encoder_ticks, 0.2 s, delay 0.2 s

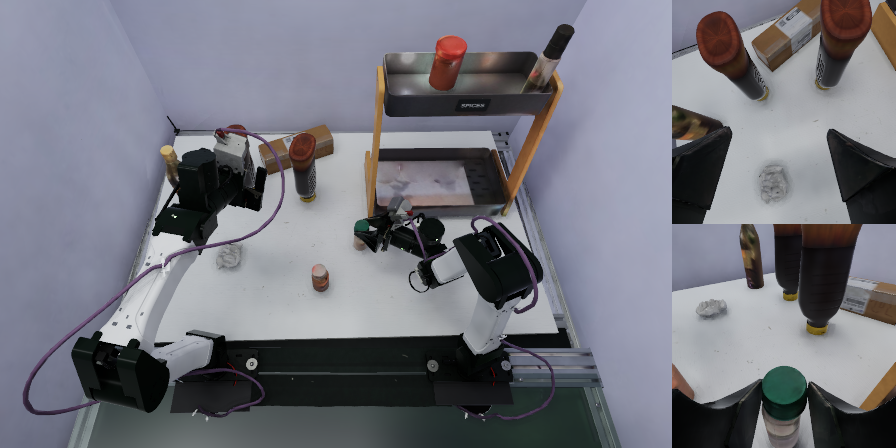R joints 22 105 27 75 -39 0, 335 -53 99, 48 87 -1, 87 -48 -2, 41. L joints -12 66 62 -21 3 10, 363 234 264, 89 -21 -40, -29 -95 -13, 95. Camera -161 19 949, 51 0 -86, 0 -100 0
2294,3245,2358,2901,1601,2044,41,1909,2802,2750,1814,2083,2159,95

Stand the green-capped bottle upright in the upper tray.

2292,3155,2377,2789,1601,2044,0,1909,2802,2750,1814,2083,2159,95
